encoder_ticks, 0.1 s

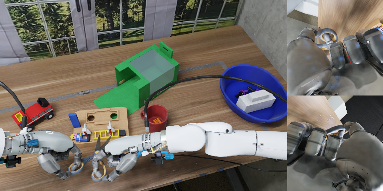R joints -28 -57 -65 -125 11 -2 13, 309 112 151, -50 62 -60, -84 -50 19, 4, tips -49 -155 228, -48 -166 229, -23 -143 136, -2 -144 133, 17 -151 126. L joints 47 63 15 -106 -3 -35 -64, 351 188 145, -44 -3 -90, 75 -56 -34, 5, tips -72 155 214, -73 169 216, -45 148 126, -24 150 123, -4 157 116. Camera 39 67 852, 59 -17 -79, -28 -96 0
1734,1398,1308,627,2177,2028,2200,4,-49,-155,228,-48,-166,229,-23,-143,136,-2,-144,133,17,-151,126,2586,2769,2214,846,2019,1655,1321,5,-72,155,214,-73,169,216,-45,148,126,-24,150,123,-4,157,116

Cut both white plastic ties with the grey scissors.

1733,1407,1306,675,2173,2064,2207,0,-49,-155,228,-48,-166,229,-23,-143,136,-2,-144,133,17,-151,126,2553,2734,2245,875,2046,1651,1316,0,-72,155,214,-73,169,216,-45,148,126,-24,150,123,-4,157,116
